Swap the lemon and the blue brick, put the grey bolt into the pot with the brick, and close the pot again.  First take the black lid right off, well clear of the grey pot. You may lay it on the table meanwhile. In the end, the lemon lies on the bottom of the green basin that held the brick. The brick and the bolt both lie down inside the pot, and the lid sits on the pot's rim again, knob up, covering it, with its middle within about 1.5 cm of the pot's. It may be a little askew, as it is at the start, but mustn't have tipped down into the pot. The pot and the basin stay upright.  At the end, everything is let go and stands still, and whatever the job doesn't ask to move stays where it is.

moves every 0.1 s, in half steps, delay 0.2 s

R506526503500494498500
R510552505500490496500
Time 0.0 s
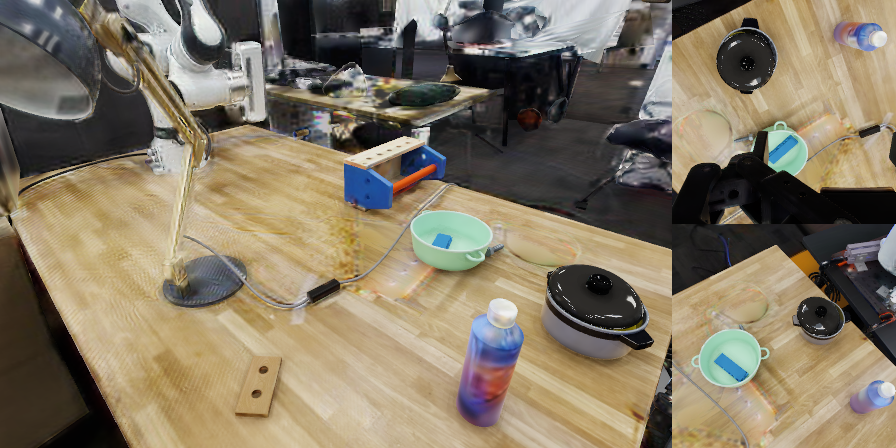C529 R583506350482598500408483465087e679436264

R515578509501484494500
R517592516503480492500
R516596518503478492500
R516598520503478492500
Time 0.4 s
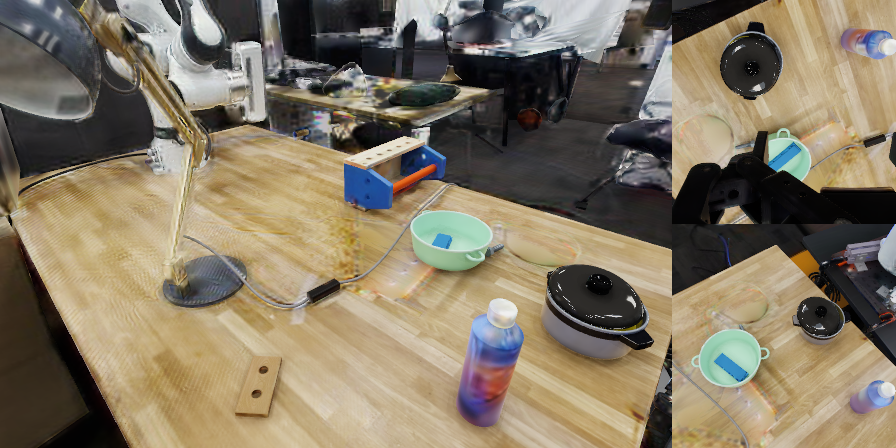C529 R586514350484599498409485461087e678435266

R516596520503476492500
R518596520503476492500
R518596520505476492500
R516596520505476492500
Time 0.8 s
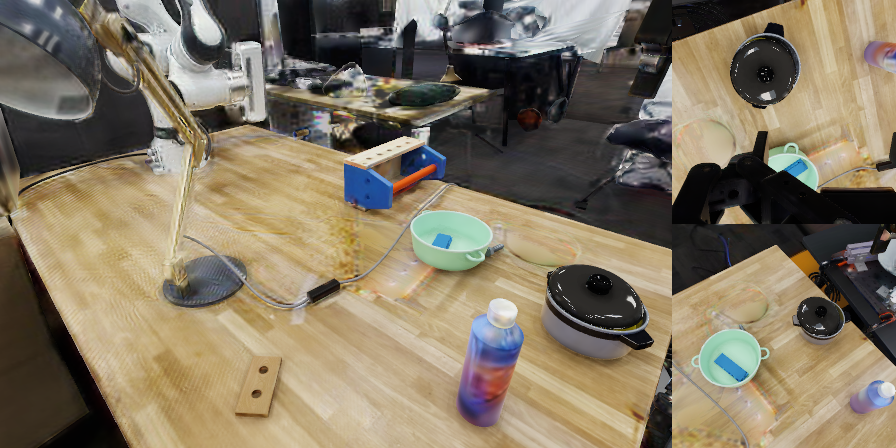C529 R588529352489599497413489452087e675432270

R516596518505476492500
R516596518503476492500
R516598518503476494500
R514598519503478494500
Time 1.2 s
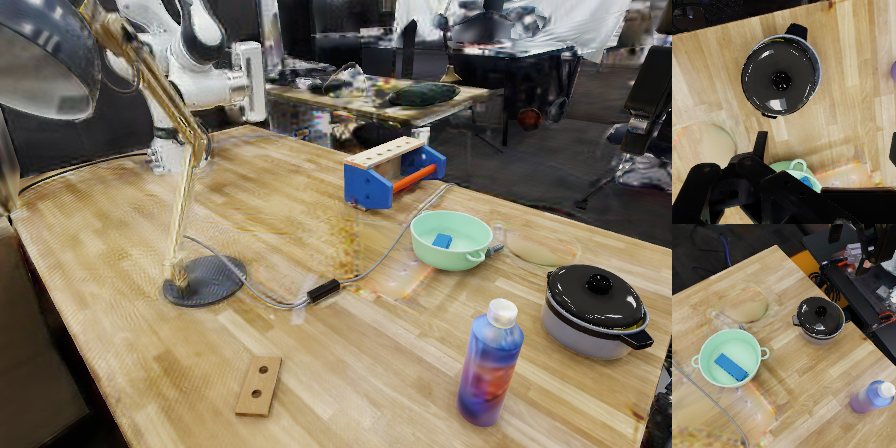C529 R591543353494600497418493443087e670429276

R514598519503478494500
R512592517503480494500
R511582515503482494500
R507568515502484496500
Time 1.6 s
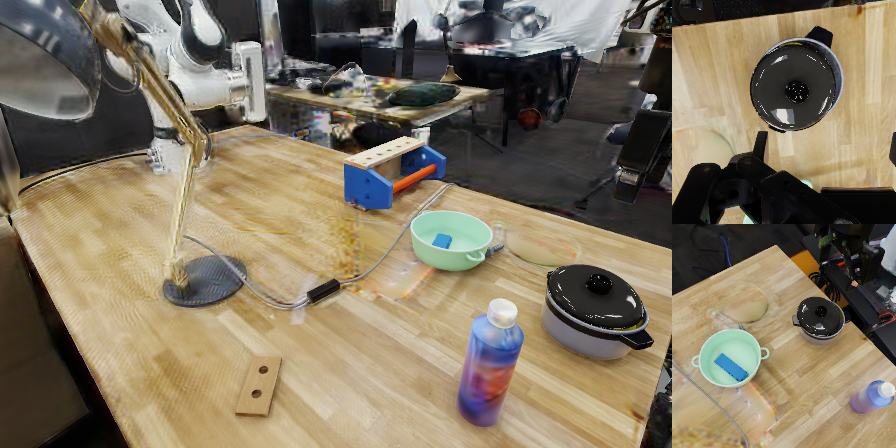C529 R594558355498600498424497435087e663426285

R505548514502488496500
R503540514504490498500
R501532514504492500500
R501530512504492500500
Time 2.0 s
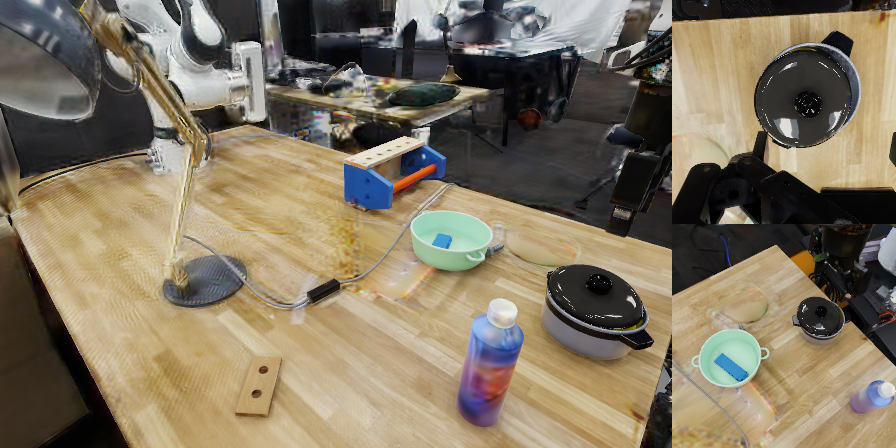C529 R595565355500600498427498432087e657424291

R503528510502492500500
R503526510502494500500
R503524510502494500500
R503522510504494500500
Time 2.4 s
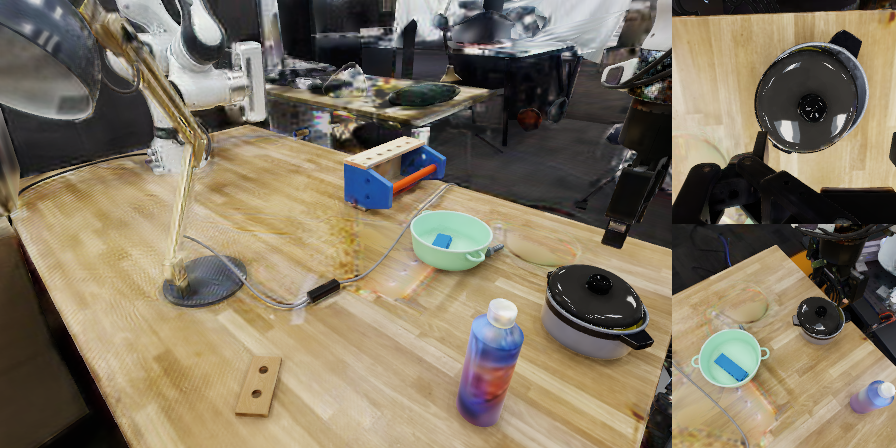C529 R595569356500600498428499431087e654424295

R503520510504494500500
R503514510504494500500
R503510510
R503506510
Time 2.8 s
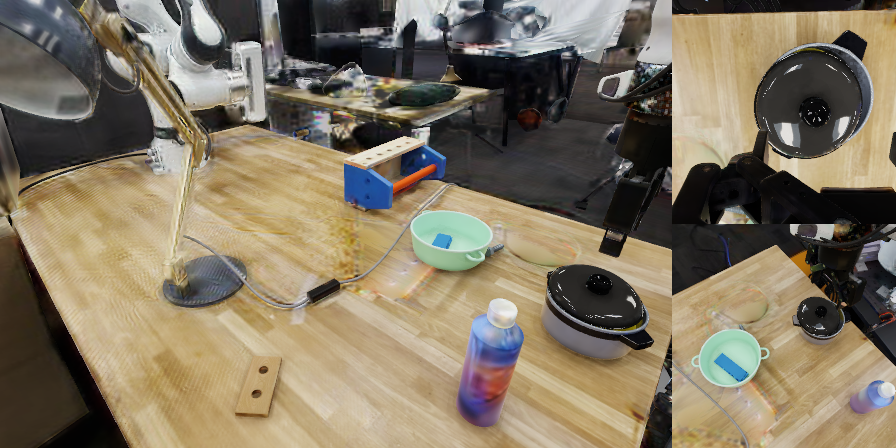C529 R596572356500600498429499430087e652424297

R501502510
R501502510
R501502510
R503502508
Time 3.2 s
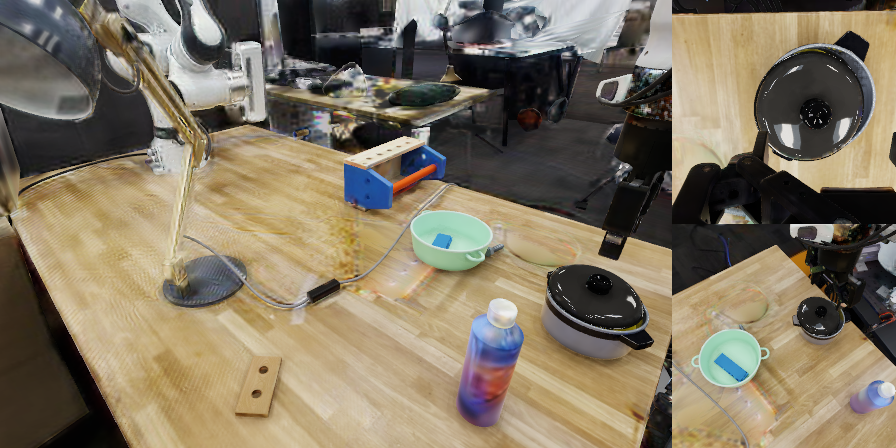C529 R596572356500600499429499430087e651424298

R503502506
R504500504
hold
hold
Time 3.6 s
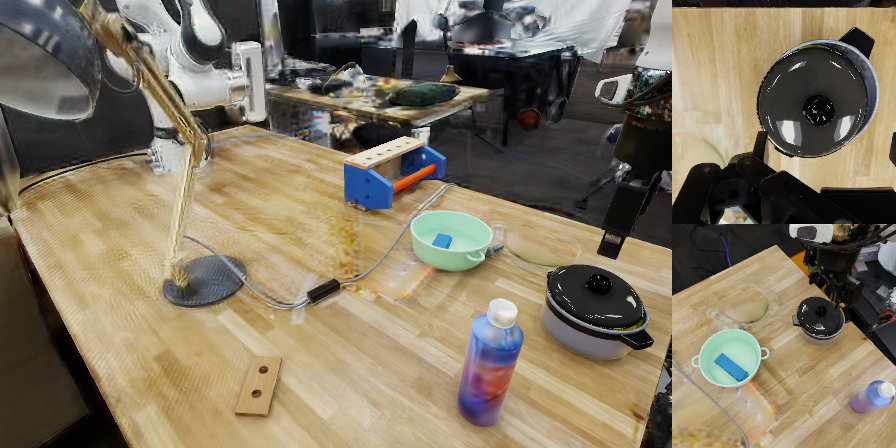C529 R596573357500600500430500428087e651424298

hold
hold
R498522500500500500467
R496542500500500500467
R496546498498500498471
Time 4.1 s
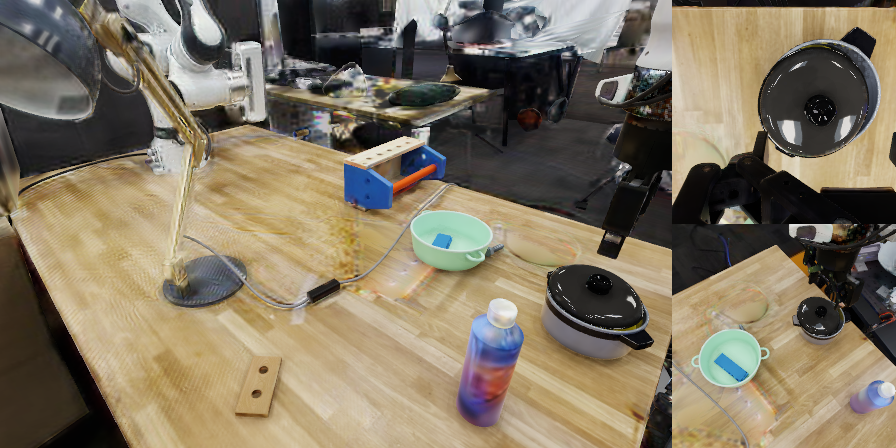C529 R596573357500600500430500428084e650424300

R494550495498500498481
R492546497498502498490
R490542499
R490534499
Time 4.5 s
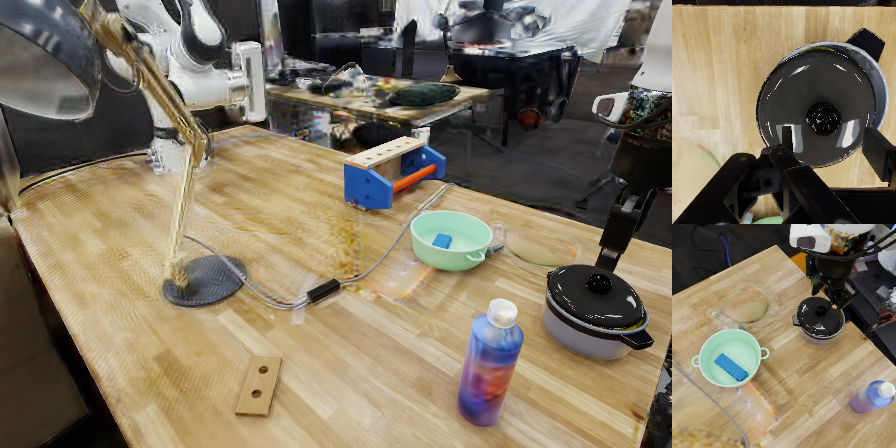C529 R596579357500600500431500428054e646424304

R490528499
R488524501
R488522501
R488520501
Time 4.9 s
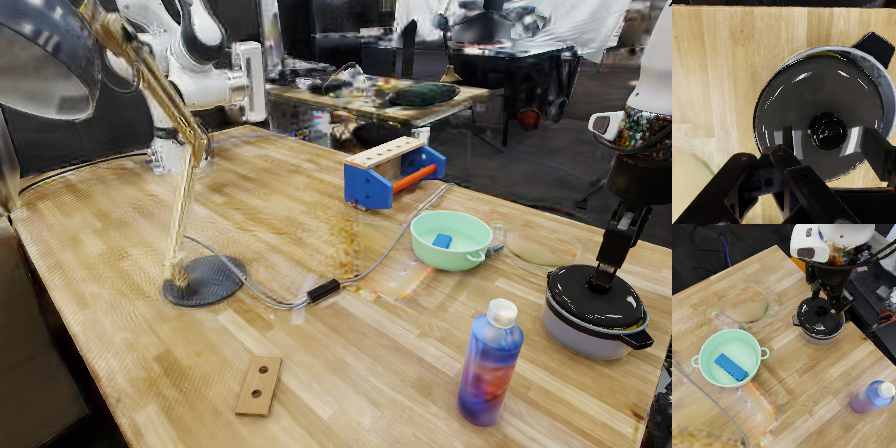C529 R597584356500600500431500427054e641425310

R488518501
R488516499
R488512501
R488508501
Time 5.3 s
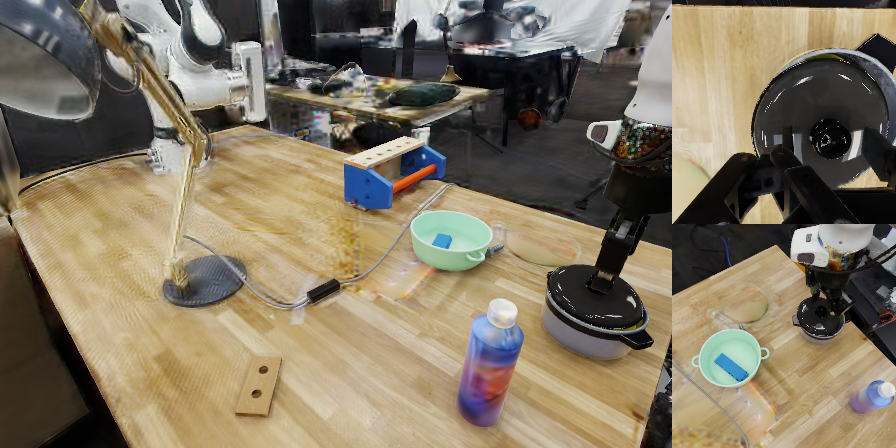C529 R597586356500600500431500427054e640426312

R488504501
R488502503
R488500503
R488500501
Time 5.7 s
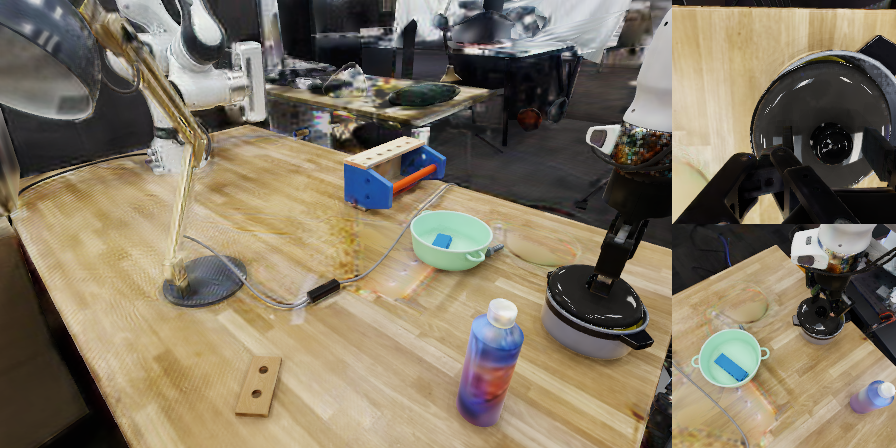C529 R597587356500600500431500428054e638426313

R492500499
R496502498
hold
hold
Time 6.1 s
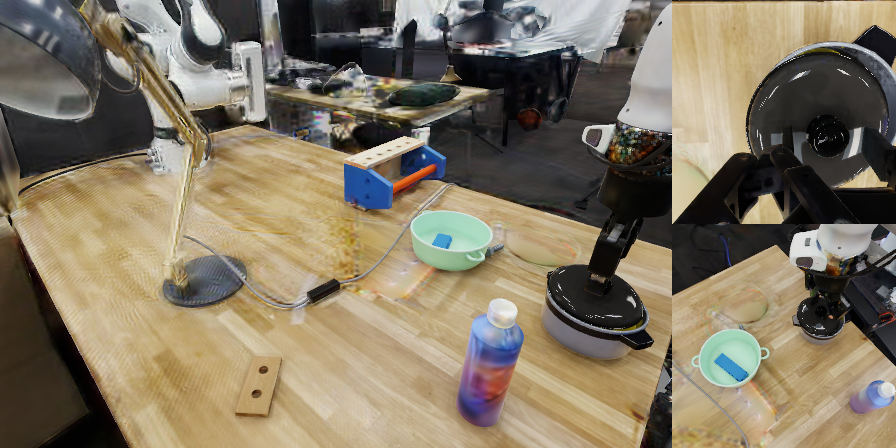C529 R595587356500600500430500429054e638427314

hold
hold
hold
R502498498500498500460
R502498498500498500460
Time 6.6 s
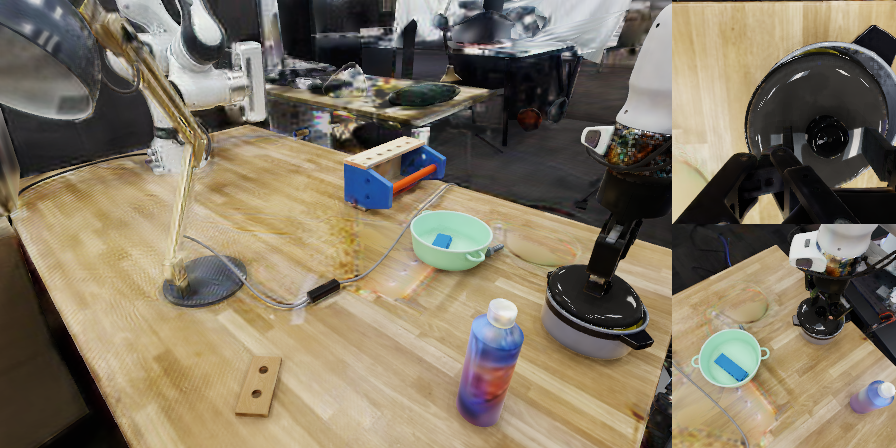C529 R595587356500600500430500429052e638427314

R502498498500498500460
R502498498500498500460
R502498500500498500469
R502498500500498500470
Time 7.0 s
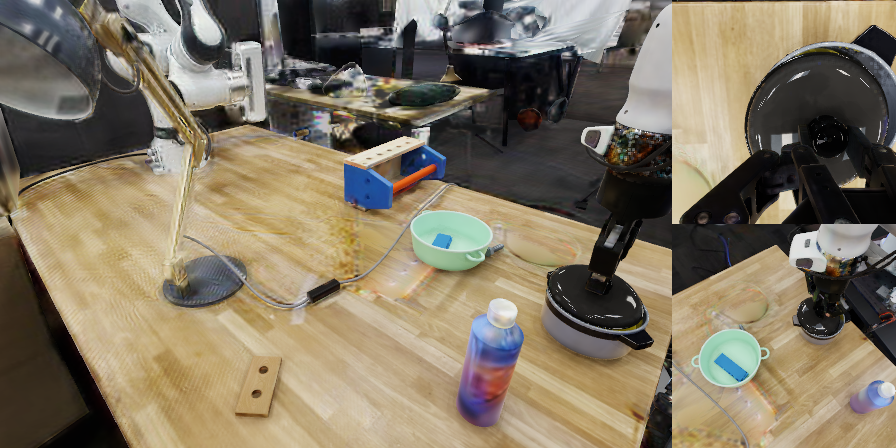C529 R595587356500600500430500429030e638427314

R502498500500498500470
R502498500500498500470
hold
hold
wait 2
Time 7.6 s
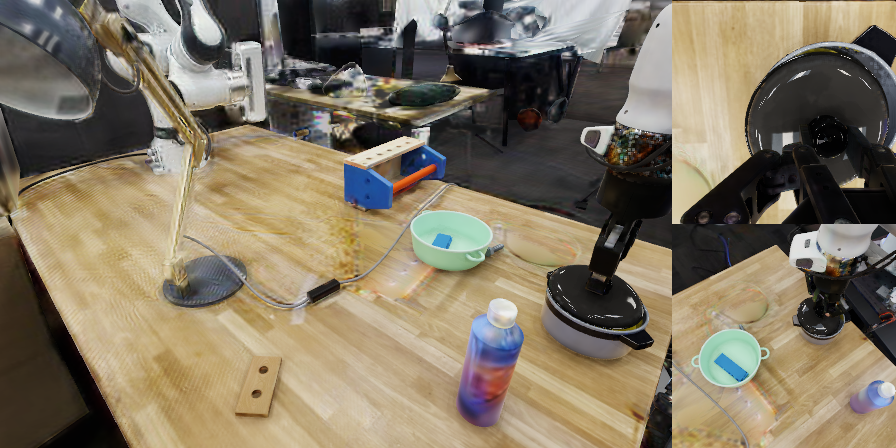C529 R595587356500600500430500428030e638427314

R506468503
R509440507
R519430534
R527432559
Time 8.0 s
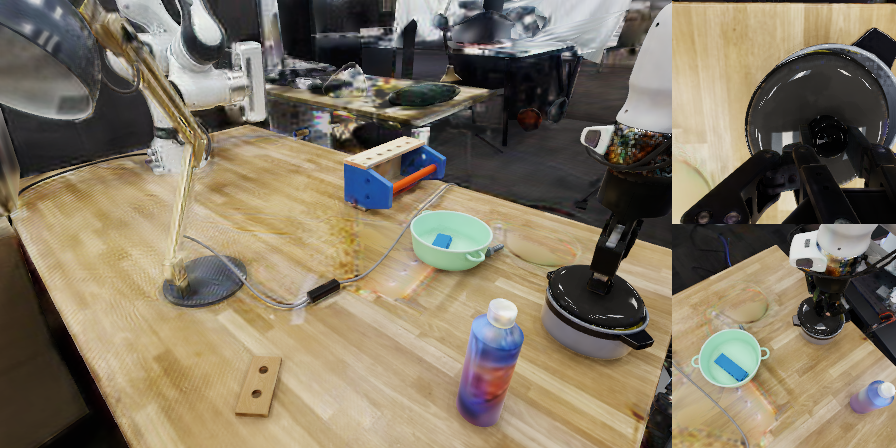C529 R596586356501600499431500428030e640426312

R535444576
R538464584
R540480588
R538492592
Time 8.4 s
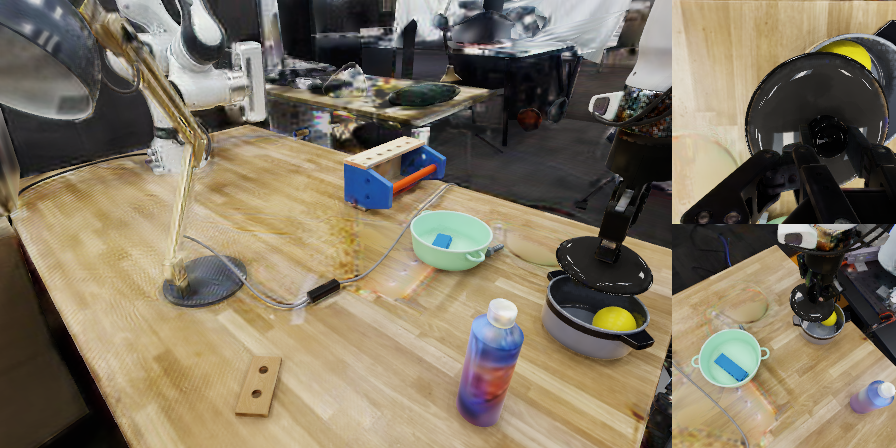C529 R601577365500600500430500428030e646424306

R526500567
R524508570
R525512575
R532514589
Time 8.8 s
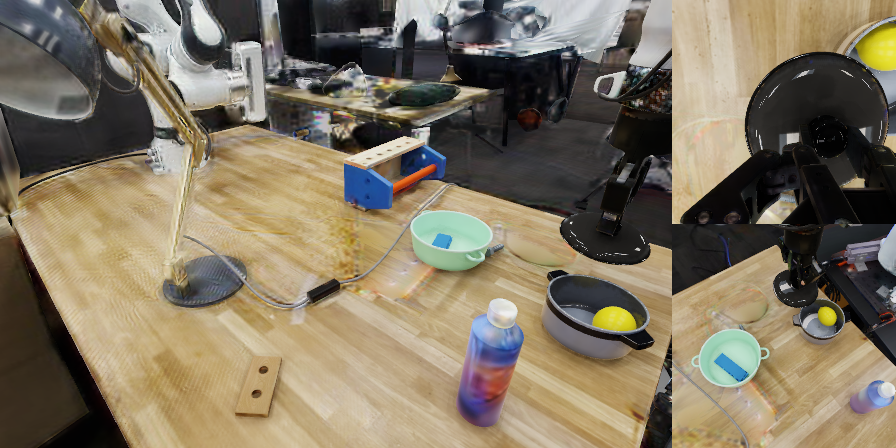C529 R606574376499600500430500429030e648425308

R537522598
R537530600
R534536591
R525560579
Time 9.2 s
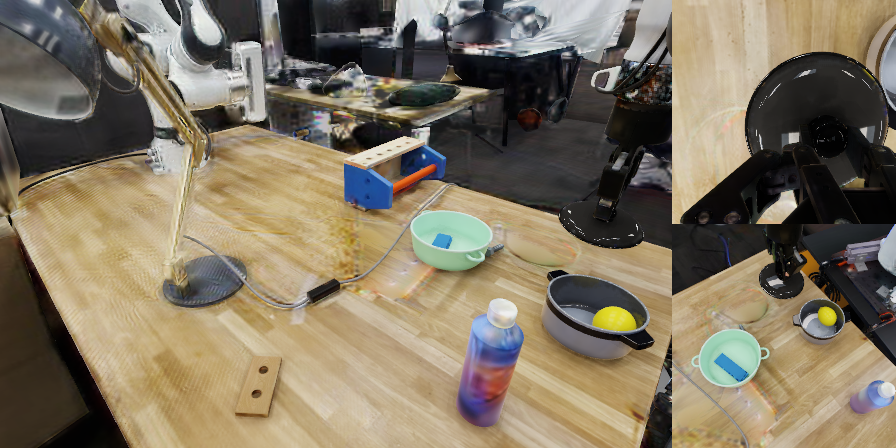C529 R612575388499600501430500428030e646426315

R518580566
R507578551
R499586538
R493584528
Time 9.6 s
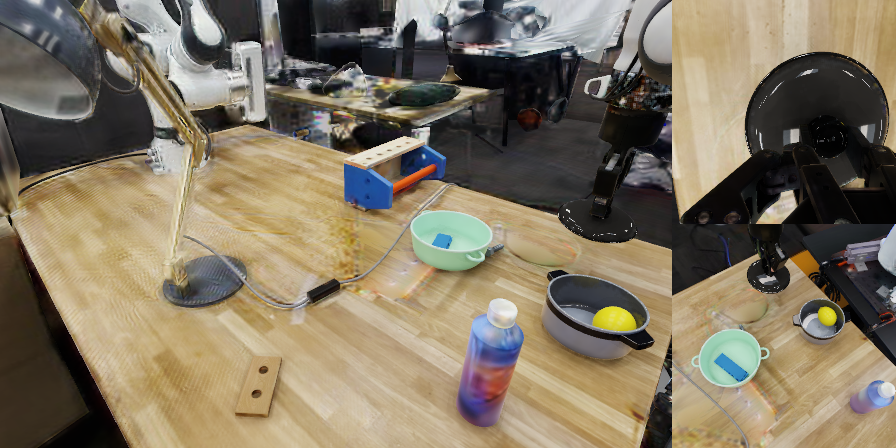C529 R617581396501600499431500428030e642429324

R490578521
R488564517
R489556515
R489548515
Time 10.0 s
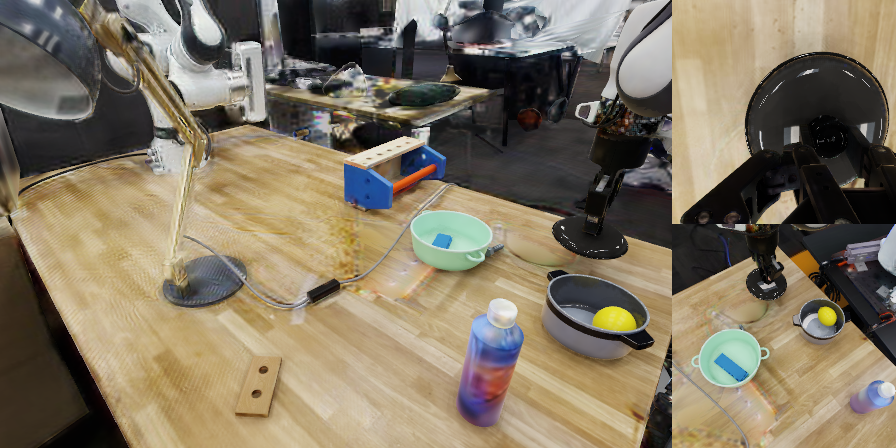C529 R617591397502600498431500427030e638433334

R491542513
R491538511504504502490
R491536511504504502490
R491534511504504502490
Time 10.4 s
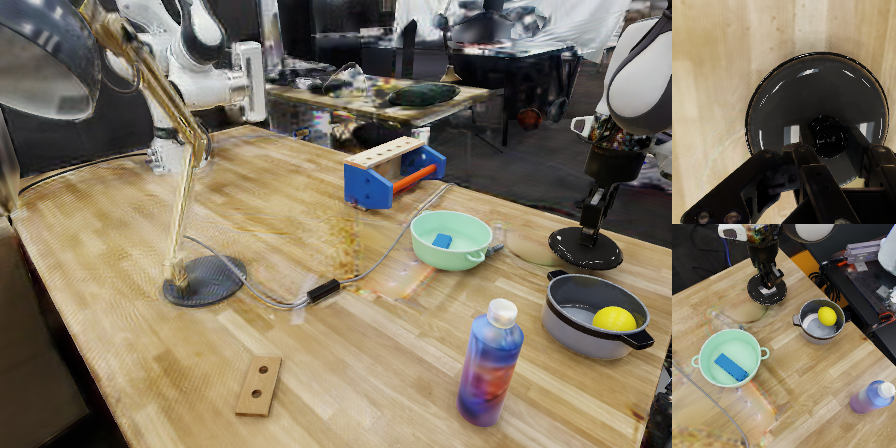C529 R617596397502600498431499428030e636436338

R491532511504504502490
R493530509504504502490
R493526507504504502490
R493520507504504504490
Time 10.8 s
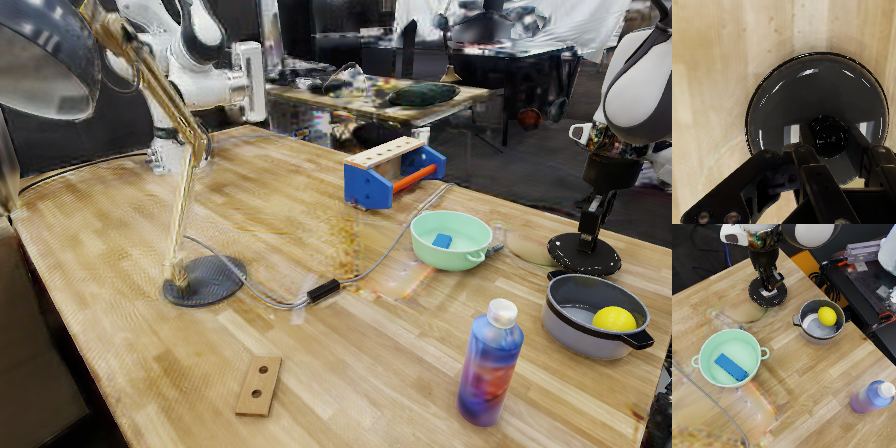C529 R617598396502600497431499428030e635437340

R493516509504504504490
R493514511504502502490
R493514511506502503490
R493514511506502503525
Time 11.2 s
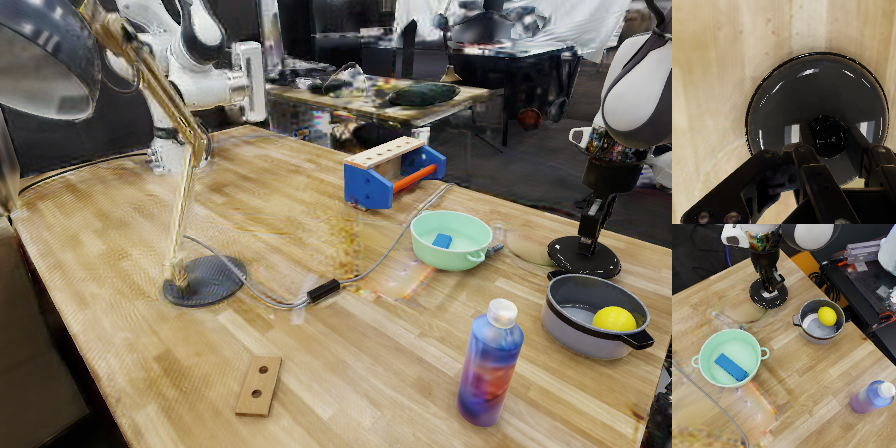C529 R617599396501600497431499428030e635438341

R493514507504502502525
R496510504502502500525
R498506504500502500517
R498502502500500500508
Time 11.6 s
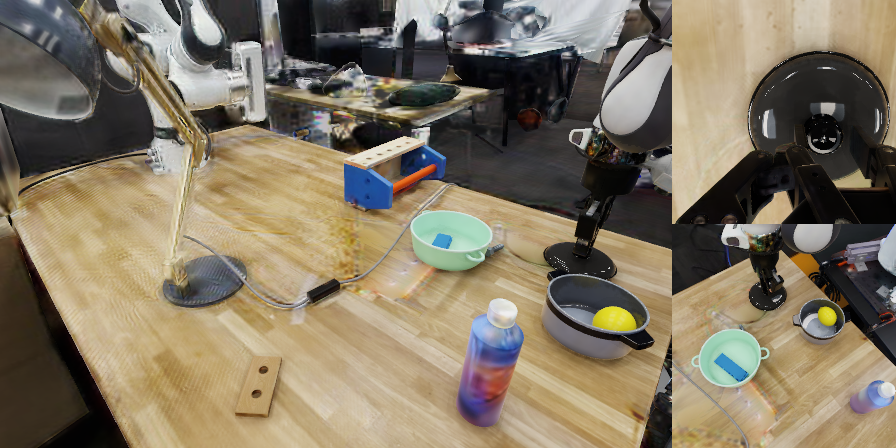C529 R617600397500600499430500428046e634439342

hold
hold
hold
hold
